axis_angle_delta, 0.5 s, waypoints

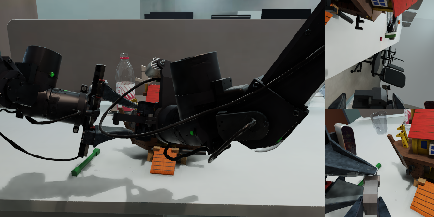R 276 35 143, 81 54 -24, 48 -84 -26, 13. L 303 61 143, 26 -93 -25, 13 -23 97, 47. Camera -223 -18 306, 96 4 -26, 4 -100 0

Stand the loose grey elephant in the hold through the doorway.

right position: -0.5 -0.9 -0.5; rotation: -0.35 -0.08 -0.93 2.2; gripper: 0.0
left position: -1.0 3.0 1.1; rotation: 0.52 -0.85 -0.03 5.7; gripper: 5.0
